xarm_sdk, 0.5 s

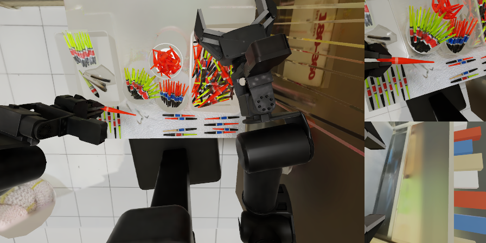R 461 -221 279, 96 15 -24, 15 -99 0, 107. L 264 136 138, -9 -24 -97, -93 36 0, 6. Camera 344 -122 699, -26 4 -96, -13 -99 0
right.set_servo_cartesian([461.1, -220.7, 279.5, -179.0, -76.1, 7.6])
right.set_gripper_position(850)
left.set_servo_cartesian([264.3, 136.4, 137.9, -179.8, -14.6, -110.8])
left.set_gripper_position(48)

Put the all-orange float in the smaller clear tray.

left.set_servo_cartesian([314.2, 197.4, 72.5, -179.8, -9.9, -115.8])
left.set_gripper_position(0)
